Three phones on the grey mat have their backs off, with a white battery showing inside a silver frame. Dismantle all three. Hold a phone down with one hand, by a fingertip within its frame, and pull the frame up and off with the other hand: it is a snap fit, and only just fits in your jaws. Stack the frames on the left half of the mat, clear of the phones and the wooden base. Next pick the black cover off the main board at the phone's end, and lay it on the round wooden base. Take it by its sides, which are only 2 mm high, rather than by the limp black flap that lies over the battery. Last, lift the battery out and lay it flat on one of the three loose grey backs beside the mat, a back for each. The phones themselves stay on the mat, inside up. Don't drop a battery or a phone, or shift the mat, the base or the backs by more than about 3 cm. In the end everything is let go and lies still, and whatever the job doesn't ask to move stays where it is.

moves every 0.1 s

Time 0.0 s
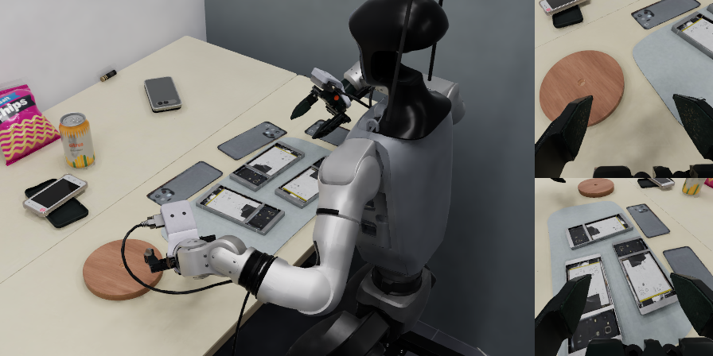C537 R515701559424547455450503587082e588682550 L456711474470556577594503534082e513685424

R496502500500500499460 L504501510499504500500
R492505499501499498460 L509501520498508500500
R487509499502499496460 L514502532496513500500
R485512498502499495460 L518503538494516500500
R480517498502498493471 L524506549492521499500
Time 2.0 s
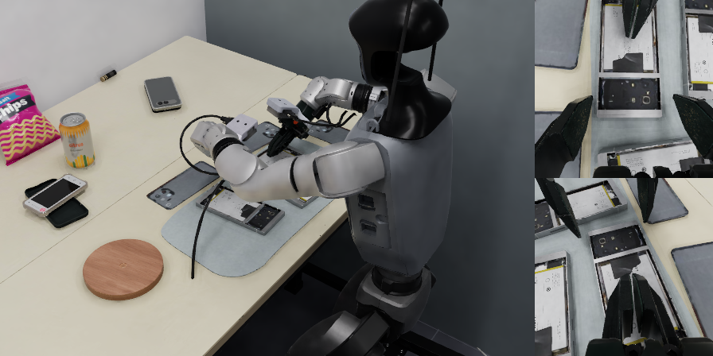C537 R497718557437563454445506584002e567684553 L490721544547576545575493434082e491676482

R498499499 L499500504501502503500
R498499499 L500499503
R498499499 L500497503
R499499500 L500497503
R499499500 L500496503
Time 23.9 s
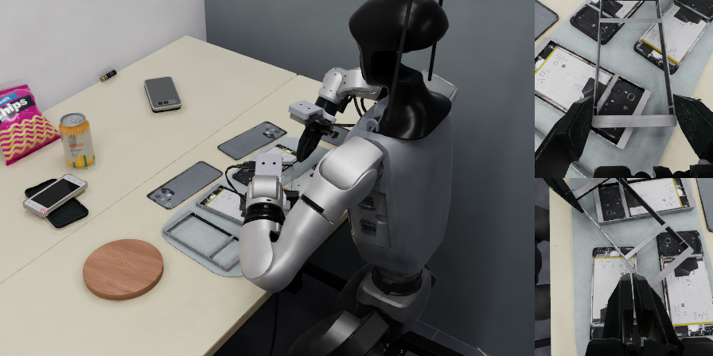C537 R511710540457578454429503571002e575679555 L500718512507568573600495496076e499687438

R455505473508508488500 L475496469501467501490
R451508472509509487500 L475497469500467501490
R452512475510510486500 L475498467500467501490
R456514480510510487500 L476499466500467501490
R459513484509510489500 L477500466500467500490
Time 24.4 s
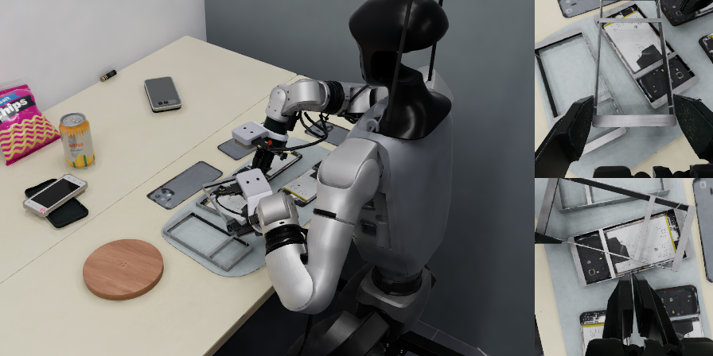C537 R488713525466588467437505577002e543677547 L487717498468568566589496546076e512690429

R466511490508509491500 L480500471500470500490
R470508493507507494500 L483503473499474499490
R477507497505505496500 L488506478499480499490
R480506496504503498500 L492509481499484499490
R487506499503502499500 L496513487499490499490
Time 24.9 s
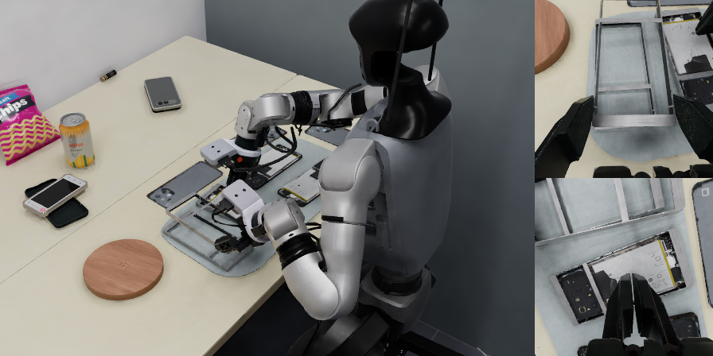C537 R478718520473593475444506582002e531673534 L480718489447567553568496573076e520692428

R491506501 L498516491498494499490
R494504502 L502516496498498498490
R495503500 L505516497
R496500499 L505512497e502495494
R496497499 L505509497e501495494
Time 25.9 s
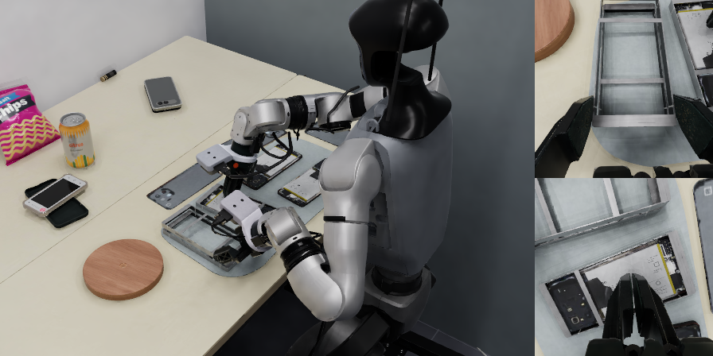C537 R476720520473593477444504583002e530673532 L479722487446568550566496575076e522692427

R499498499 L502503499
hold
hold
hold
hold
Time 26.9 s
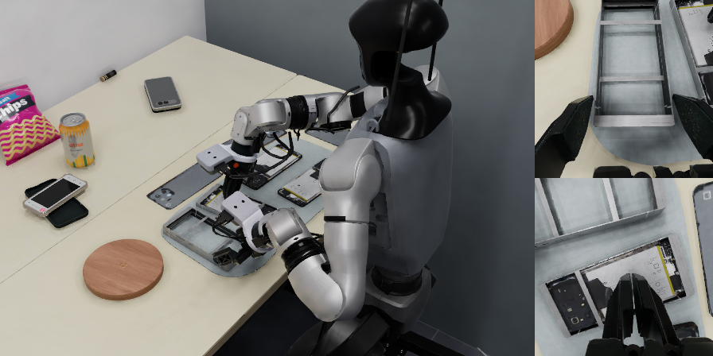C537 R476720520472593477443503582002e530673532 L479723487446568550566497575081e522692427

R501503501 L500487500
R501503501 L505479509501499500500
R501502501 L509477518502498500500
L520485538503497501500e486523539
L530495551502496501500e497529556
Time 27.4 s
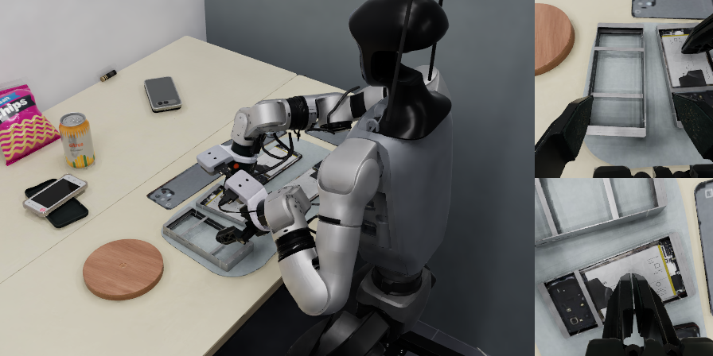C537 R476721520472593477443504582002e530674532 L482715496442565549562496579081e518697436

L532502552501496501500
L526506543499496502500
L518509531498497503500
L514509526499498503500
L508511516e515503511
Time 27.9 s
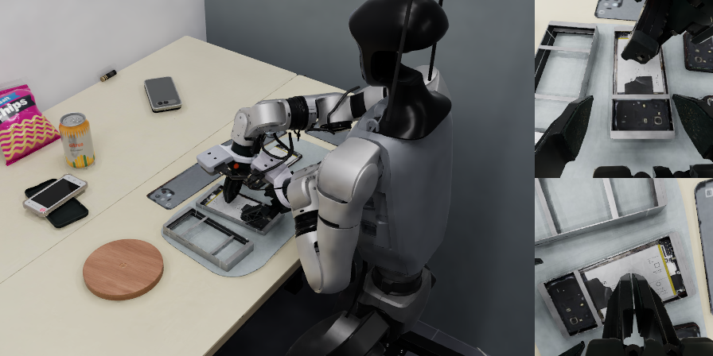C537 R476721520472593477443504582002e530674532 L491718512438564545557497582081e523704453

L505511510e514502503
L502510504
L501507504
L503503504
L503501503
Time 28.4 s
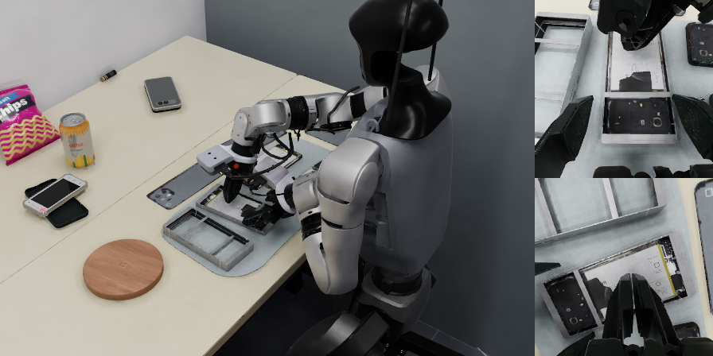C537 R476721520472593477443504582002e530674532 L491722513437563545556498583081e526704453

L503499503
L503499503
L503499503
L503499503
L502499503
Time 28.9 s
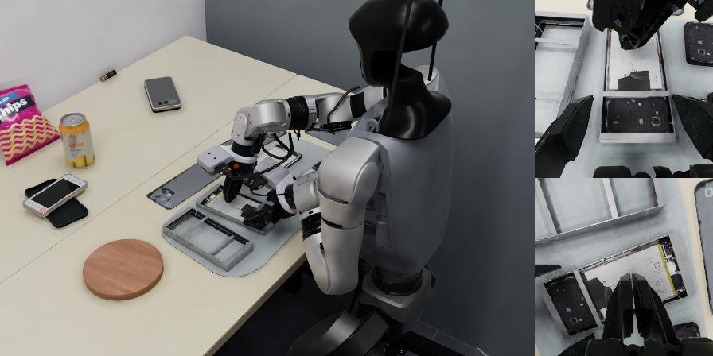C537 R476721520472593477443504582002e530674532 L491722513437563545557498582081e526704453

L502499502
L501499502
hold
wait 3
L501501500
R501501500 L502504500
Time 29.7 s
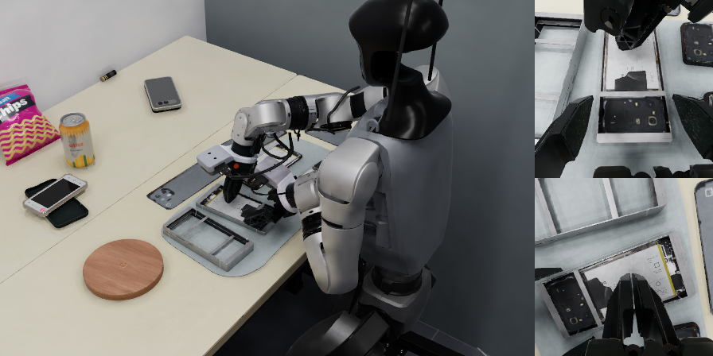C537 R476721520473593477443504582002e530674532 L492722514437563546557497582081e526704453

R501502500 L501505500
L501507499
R500503499 L500506499
R499505499 L500505499
R499506499 L500504499
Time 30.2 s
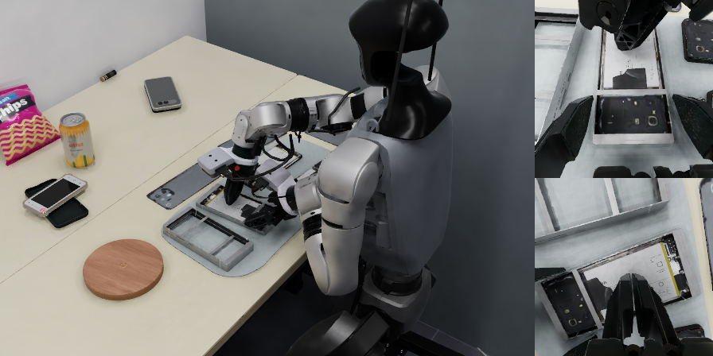C537 R477722520473593477443504582002e530674532 L492724514437563546557497582081e526704452

R499506500 L500504499
R500505500 L500505498
R499504500 L500506498
R500503499 L500506498
R501502500 L500506499
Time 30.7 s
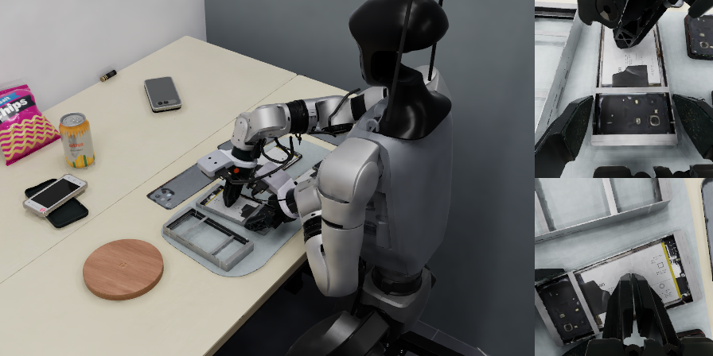C537 R476723520472593477443503582002e530675532 L492725514437563546557497582081e526704451

R501502500 L501504499
R502502500 L501503499
R502502500 L500501498
R501502500 L500501498
R501502499 L500501498
R501502500
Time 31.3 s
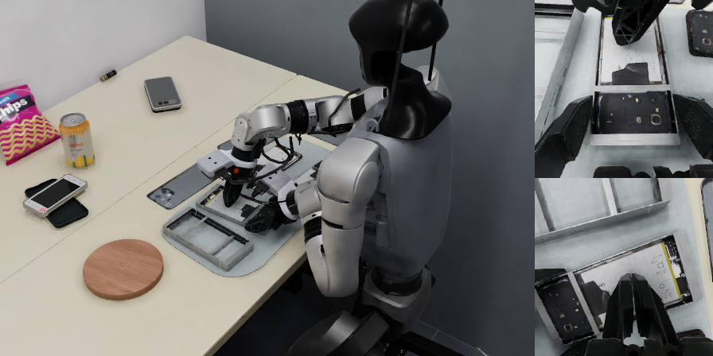C537 R476723520472593477443503582002e530675532 L492726514437563546557498582081e526704451

R502502501
R502502500
R501502500
R504505501500501498500 L500500500500501500460
R507508502500502496500 L500500500500501500460
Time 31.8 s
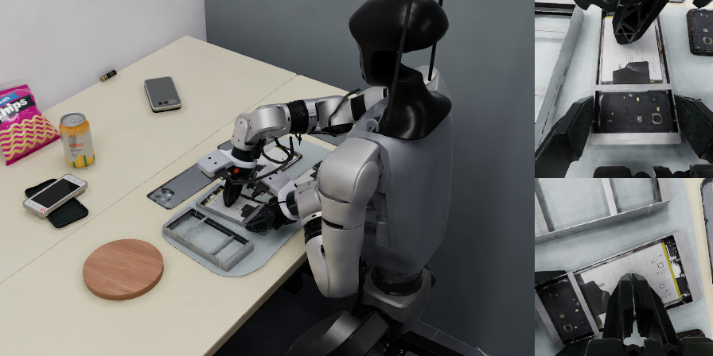C537 R476723520472593477443503582002e530675532 L492726513437563546558498582076e526704451

R510511503500502495500 L501500501500501500460
R513514503500503494500 L501500501500500500460
R513514503500503494500 L500500500500500500460
R514515503499504493500
R514515503499503493500 L500498500
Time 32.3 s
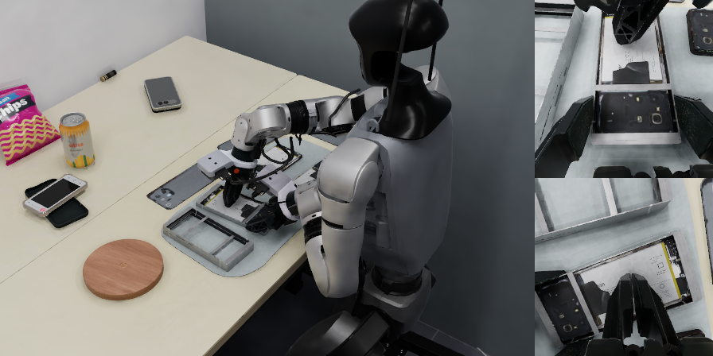C537 R476724520472593477443503582002e530675532 L492726513437563546558498582076e526704451

R513514503499503493500 L500497501
R513514503499503493500 L501495501
R513514503500503493500 L501494501
R513514503500503494500 L500492501
R513514504500503494500 L500493501
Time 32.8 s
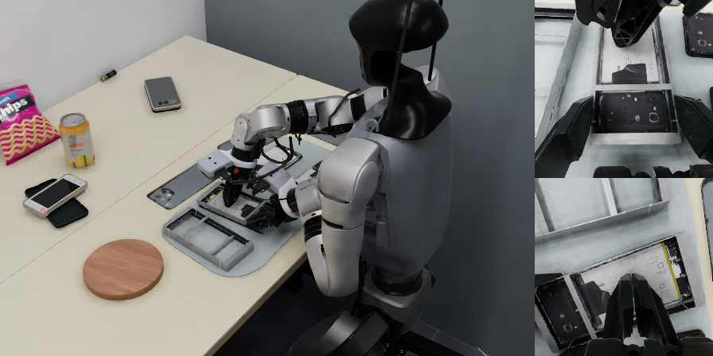C537 R476724520472593477443503582002e530675532 L492725514438563546558498581076e526704452

R513514503500503494500 L499495501
R513514503500503494500 L499497500
R513514503499503494500
R514514503499503493500
R513514503499503493500
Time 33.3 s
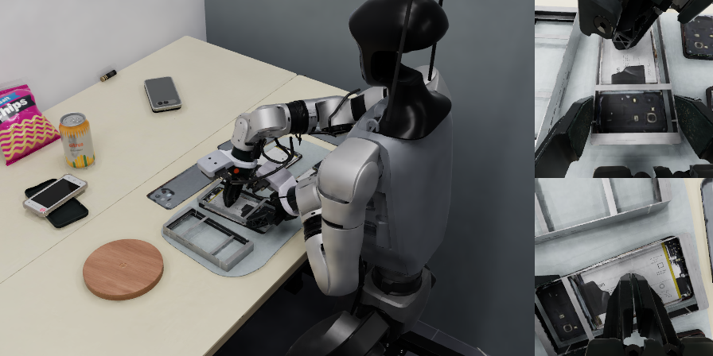C537 R476724520472593477443503582002e530675532 L492724514438563546558498581076e526704452

R513514503500503493500
R513514504500504494500
R513514503500503494500
R513514503499503494500
R513514503499503493500
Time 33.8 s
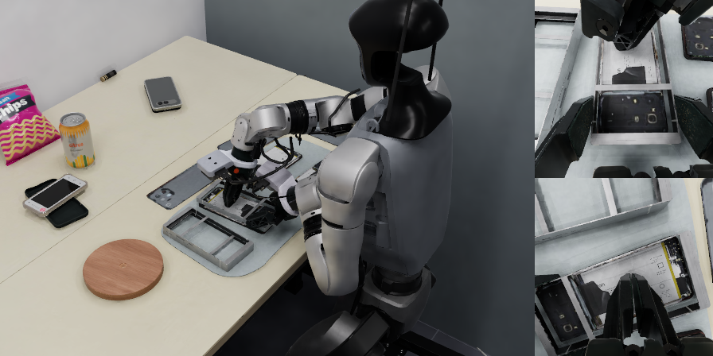C537 R476724520472593477443503582002e530675532 L492724514438563546558498581076e526704452

R513514503499503494500
R504505501500501498500
R495495498500499503500
R497490499
R499485500
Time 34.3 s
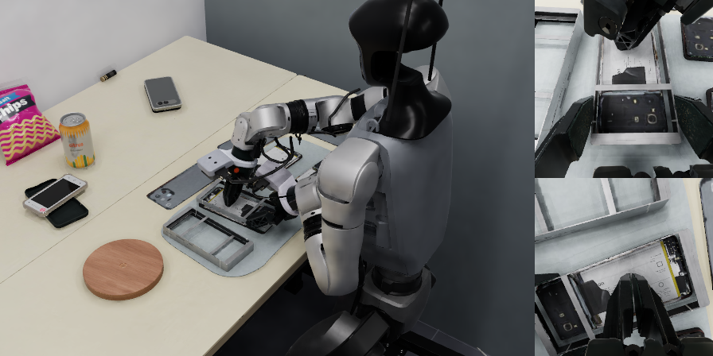C537 R476723521472593478443503582002e531675533 L492724514438563546558498581076e526704452

R499475506
R497467511
R509473530498502504500 L500494500
R522482543496504506500 L500487500
R531488552494504508500 L495479492500502500490
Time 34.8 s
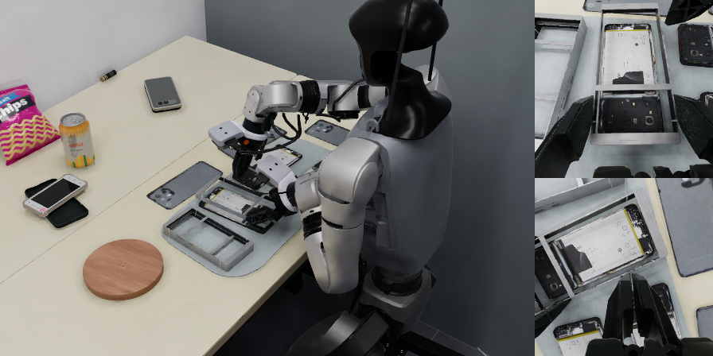C537 R482715536468592478449502586002e538673544 L492720514438563547558497582076e526704453

R529488550493503510500 L490475483e505501508
R528489552494503511500 L479479466499505500490e497499490
R526489553494503512500 L471485453499507501490
R526488554494504512500 L468493448499507501490
R526488555494504513500 L473495455501506499490
